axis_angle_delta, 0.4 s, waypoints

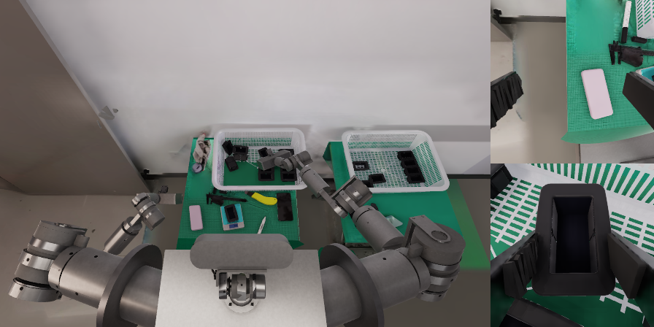R 704 -133 35, 59 26 -76, 41 -91 0, 49. L 386 322 200, 39 -14 -91, -5 -99 13, 86. Camera -107 -2 1440, 48 -1 -88, 0 -100 1

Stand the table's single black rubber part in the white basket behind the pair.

right position: -0.1 0.1 -0.4; rotation: 0.75 -0.16 0.64 0.4; gripper: 0.7
left position: 0.0 0.0 0.0; rotation: -0.58 -0.35 0.73 0.7; gripper: 8.6
